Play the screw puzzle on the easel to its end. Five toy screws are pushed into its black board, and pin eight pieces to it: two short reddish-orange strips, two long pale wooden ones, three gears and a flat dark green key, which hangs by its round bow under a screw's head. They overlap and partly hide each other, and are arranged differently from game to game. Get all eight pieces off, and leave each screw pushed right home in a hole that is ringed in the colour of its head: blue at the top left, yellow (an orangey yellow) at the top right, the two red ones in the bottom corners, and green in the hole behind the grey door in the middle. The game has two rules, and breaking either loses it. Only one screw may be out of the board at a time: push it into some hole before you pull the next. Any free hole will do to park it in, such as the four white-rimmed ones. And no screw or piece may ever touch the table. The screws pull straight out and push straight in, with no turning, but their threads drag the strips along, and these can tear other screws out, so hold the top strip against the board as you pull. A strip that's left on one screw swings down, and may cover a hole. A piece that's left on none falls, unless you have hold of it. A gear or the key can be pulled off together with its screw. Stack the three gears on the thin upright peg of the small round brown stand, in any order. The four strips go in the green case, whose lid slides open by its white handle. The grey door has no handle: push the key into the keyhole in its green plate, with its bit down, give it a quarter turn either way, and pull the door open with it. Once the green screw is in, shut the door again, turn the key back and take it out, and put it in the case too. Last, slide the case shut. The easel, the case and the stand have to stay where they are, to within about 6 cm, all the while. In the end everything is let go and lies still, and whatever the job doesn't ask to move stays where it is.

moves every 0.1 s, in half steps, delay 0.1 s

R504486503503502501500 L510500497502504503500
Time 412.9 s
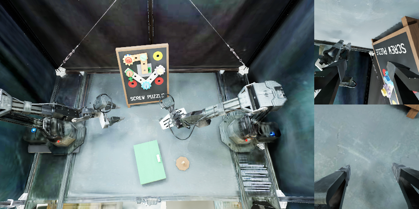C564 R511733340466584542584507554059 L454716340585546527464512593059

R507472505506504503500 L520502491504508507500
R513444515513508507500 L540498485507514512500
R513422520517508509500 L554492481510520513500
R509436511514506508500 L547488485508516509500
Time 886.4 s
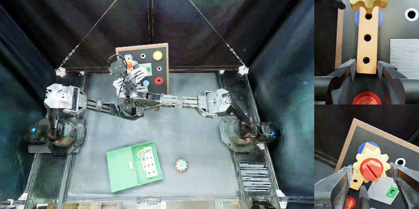C564 R467666380480525595588461529053 L465690384483495598599500517030

L504502503506504503490
L504502503506504503490
L504500503506504503490
L504502503506506503490
R502494487499500503490 L506500499506506503490
R506494474497500504490 L507500496506506503490
R517486449494498510490 L507496492505504502490
R526482433493498516490 L508488486505504502490
R524488448495500512490 L510486485507506501490
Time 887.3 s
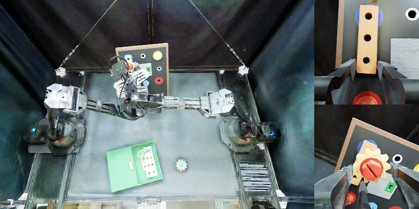C564 R469663375479525594589465530053 L464690384483495598598500517030

R527492446495498512490 L513484474504506500490
R534496442494500515490 L515480462504508500490
R542494435494500517490 L519478453504510500490
R541498426492498518490 L525480433502514499490
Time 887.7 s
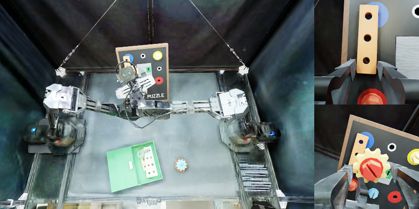C564 R474661365476526593592474531053 L462690383479498598598501521030

R542508428492498518490 L529482417496516497490
R543516430493500516490 L528486411495516498490
R541524429493500516490 L526490407491516496490
R542532431494500517490 L523494402486514496490
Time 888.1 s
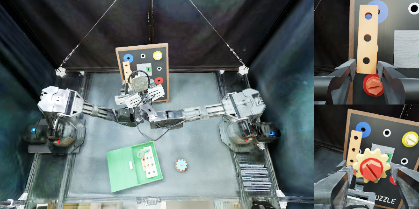C564 R481660352471527592594488533053 L463691373480506598598502520030

R542534431494498517490 L523496398486514496490
R527528455496498509490 L521490424494514497490
R526532456496498509490 L520492425494514497490
R531542453495500512490 L519494419490514494490
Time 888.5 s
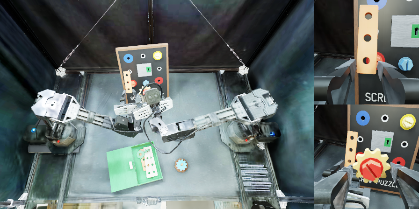C564 R488663341467528590594500534053 L464693360481519596598503519030

R537548438494500515490 L520498404485514494490
R524536452498498508490 L520492425493514495490
R524542457497500506490 L519498427494514497490
R528552457494502510490 L520502425491512496490
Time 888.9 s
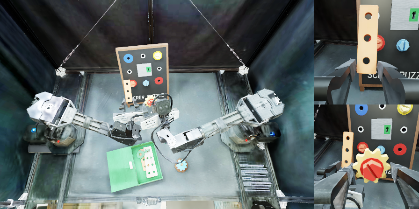C564 R493667332464527589593510534053 L464696348482531593598503518030

R535560448493502513490 L522506408486514496490
R524550457498498508490 L521500424494514497490
R522548465498498505490 L522502426494512497490
R521554468498500505490 L522506421489512497490
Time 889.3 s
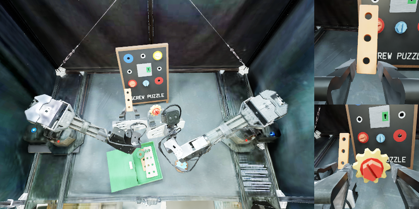C564 R498674324461527588592520534053 L465698337484543589599503516030

R522560462498502505490 L525512410486512496490
R517548470 L520506429495512498490
R512542480502500499490 L521508431494512497490
R508542486 L523510423491512496490
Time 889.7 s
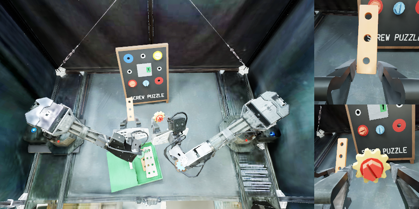C564 R501678319459527587590527533053 L468701326485554583599504515030

R508542486503500498490 L526514412486512496490
R506536490 L522508428494512497490
R503534494504502495490 L519508432494510497490
R501530497505502493490 L523510423490510494490
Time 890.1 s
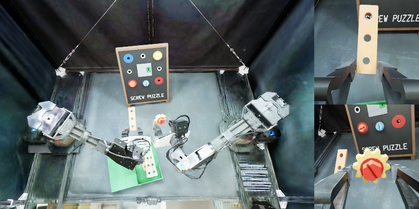C564 R502680317458527587589530533053 L470704315487564575599504514030

R500528500505502493490 L525514413487510493490
R499528498505500493490 L518510430494512494490
R499528498503502494490 L519510432494512494490
R501526497503502494490 L525514426489510492490
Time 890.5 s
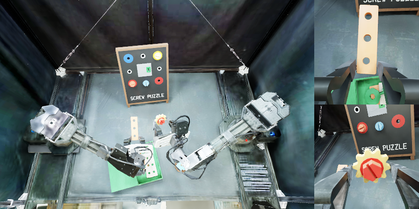C564 R502681317459526587589530533053 L473707304489573567599504512030

R499526498503500494490 L529518413484510493490
R499528498505500493490 L520512434493510495490
R500526500505502493490 L523512434493508495490
R500526500503502494490 L529516429490510494490
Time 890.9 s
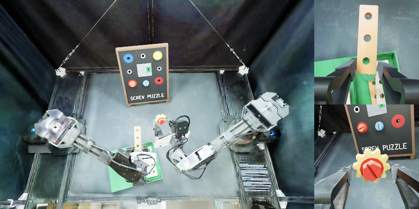C564 R502681317459526587589530533053 L477709293491582557599504511030

R499526498505502493490 L534520417485510494490
R500526500505502493490 L522514437493510495490
R499526498505500493490 L525516438492510493490
R499526498503500494490 L530522431489510492490
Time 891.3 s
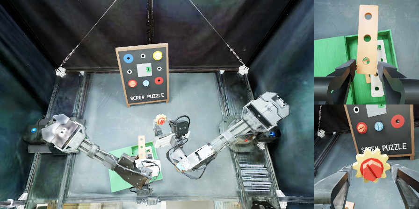C564 R502681317459526587590530533053 L482712283492588547599503510030

R499524498503500494490 L535526423484510493490
R499524498503500494490 L523518443494510494490
R499526498503502494490 L518522455495508496490
R499526498503502494490 L518528458494508494490
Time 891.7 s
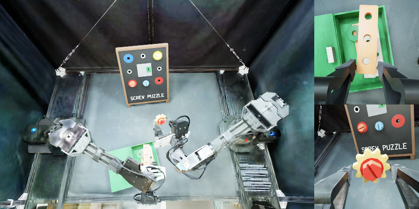C564 R502681317459526587589530533053 L488717273494593535600503509030

R499524498503500494490 L518528458494506494490
R500524500505502493490 L514522467499506494490
R499526498503500494490 L508520477502506495490
R500524500503502494490 L504520486504504495490
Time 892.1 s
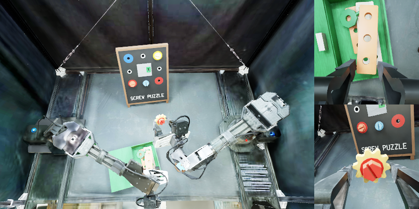C564 R502681317459526587589530533053 L490721268496596528600502508030

R500526500503502494490 L500520488505504497490
R500524500505502493490 L498522492508504498490
R499524498503500494490 L497520495508504498490
R499524498503500494490 L495516496510504497490
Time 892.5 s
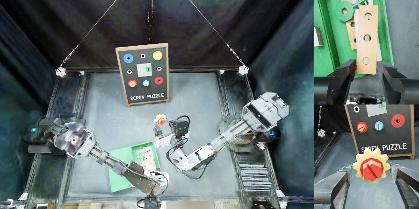C564 R502681317459526587590530533053 L491723267497597526600502507030

R500524500503502494490 L495514498510504497490
R499524498505502493490 L494510501511504499490
R500524500505502493490 L494508501511504499490
R498520501503502494490 L493504499511504499490
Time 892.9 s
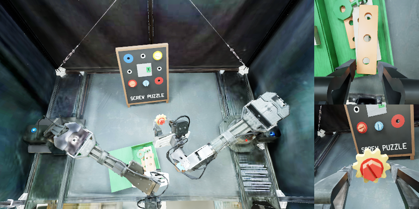C564 R502681317459526587590530533053 L491724266497597525600501507030

R497512502501502497490 L496500497510504497490
R497512502 L496500497510504497490
R498514501 L496500497510504497490
R497514499 L497500499510504497490
R498514501 L497500499511504496490
R496514500 L497500499511504496490
R497514502 L497500499511504496490
R497514502 L496502497510504497490
R497514502 L496500497510504497490
R498514501 L496500497510504497490
R497514502 L496500497510504497490
R498514501 L495502496510504497490
R497514499 L497500499511504496490
R498514501 L497500499511504496490
R498514501 L496500497510504497490
R498514501 L497500499510504497490
R498514501 L496502497510504497490
R497514499 L496500497510504497490
R498514501 L495502498510504497490
R498512501 L496500497510504497490
R498514501 L496500497510504497490
R497512499 L497500499511504496490
R498514501 L496502500511504496490
R498514501 L496500497510504497490
R498514501 L496500497510504497490
R498514501 L495500498510504497490
R497514499 L487502493516506496490
R498514501 L480506488522510494490
R498514501 L478528489521510497490
R498514501 L480544488518510499490
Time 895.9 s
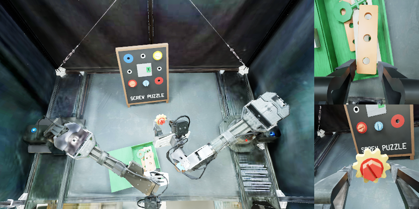C564 R502681317459526587590530533053 L491725267498596528600501507030

R497514502 L486550492513508499490
R498514501 L488546495512506500490
R498514501 L491534496511506499514
R497514502 L488524495511506499512
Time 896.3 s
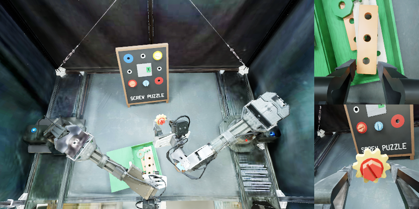C564 R502681317459526587590530533053 L489732266497595530600501505030

R498512501 L489516497512504498510
R497512502 L489512497512504498500
R498512501 L494494494510506497500
R498514501 L496476493509508495500
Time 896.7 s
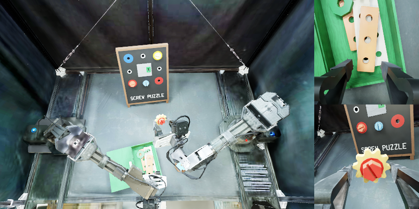C564 R502681317459526587590530533053 L489733266497595530600501505040

R496512500 L498458492508506493500
R496514500 L500442491508506493500
R496514500 L494428494503502494500
R498514501 L490420499501498493500
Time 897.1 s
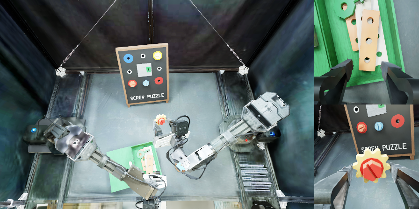C564 R502681317459526587590530533053 L489729266496595530600503506040

R498514501 L475428505495490496500
R498512501 L465438511491484496500
R498512501 L449454515486478499500
R498512501 L439466518482474501500
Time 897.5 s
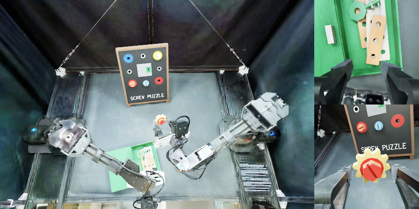C564 R502681317459527587590530533053 L485719267493597522599504514040

R498512501 L432474518479470503500
R498506501 L429476517479470503500
L429478517479470503500
L429482517479472503500
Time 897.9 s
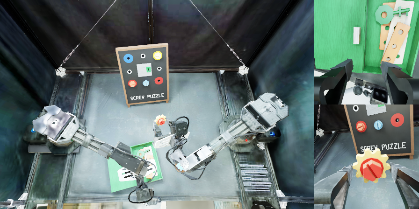C564 R502682317460527588590529533053 L475714269487599503594511532040

L430480518478472506500
R498504501 L432480522478470506500
L438478528479470507500
L443476530479470507500
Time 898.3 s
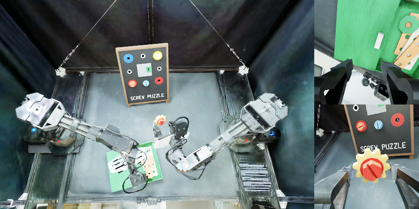C564 R502682317460526588590528533053 L465709272486597481585522548040

L448472534479472507500
L453470538479472507500
L460470539479472507500
L465472536478472510500
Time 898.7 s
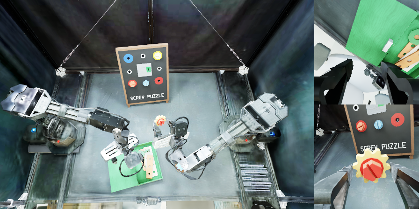C564 R502682317460526588590528533053 L459701278489591461573534559040

L481476536478472510500
L494478531476472511500
L514486529477472513500
L528490526476472514500
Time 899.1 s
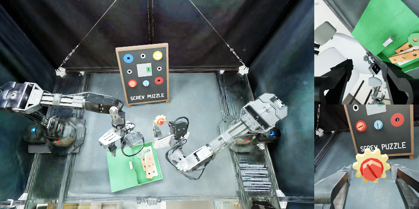C564 R502682317460526588590528533053 L459693285497582443559547566040

L536490523476472514500
L543490524476472514500
L536496523476472514500
L530502525477474515500
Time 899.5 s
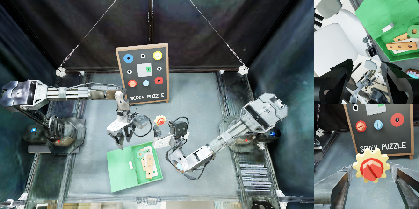C564 R502682317460526588590528533053 L467688291507570429543562566040

L525510528475474516500
L521514525475474516500
L516518528473474517506
L509526525472476520506
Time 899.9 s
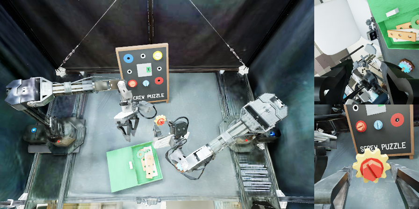C564 R502682317460526588590528533053 L474684298521555419526577559042

L508528523472476520505
L508530523471474521500
L510528522471476521500
L508528523471476521500
